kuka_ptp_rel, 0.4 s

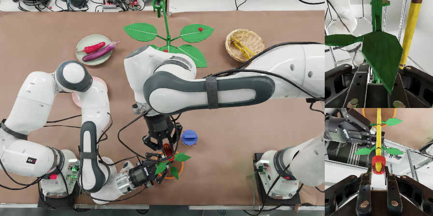R joints 33 16 45 -95 20 85 55, 16 4 364, -58 -25 -77, 41 -91 -1, 24. L joints -15 79 -56 -157 -143 67 71, 0 -5 241, 41 -88 25, 91 41 -3, 16. Camera -84 17 1053, 35 1 -94, 0 -100 -1

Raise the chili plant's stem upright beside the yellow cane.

R: PTP_REL {A1 -0.07, A2 -0.11, A3 -0.15, A4 -1.39, A5 0.08, A6 1.55, A7 -0.88}
R: GRIP(0.0)
L: GRIP(15.6)
